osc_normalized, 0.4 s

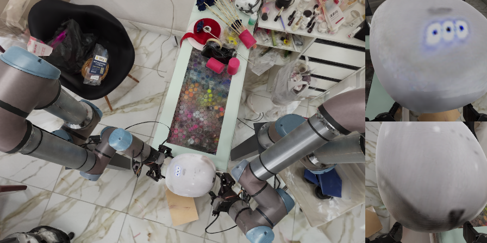R -193 -145 887, 57 32 -76, 81 -39 44, 88. L -118 46 874, -34 -52 -78, -89 45 8, 88. Camera -182 -13 1858, 27 -2 -96, -8 -100 -1

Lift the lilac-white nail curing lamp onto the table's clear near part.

[0.114, -0.014, 0.042, -0.012, -0.009, -0.037, -1.00, 0.135, -0.028, 0.042, 0.010, -0.006, -0.029, -1.00]
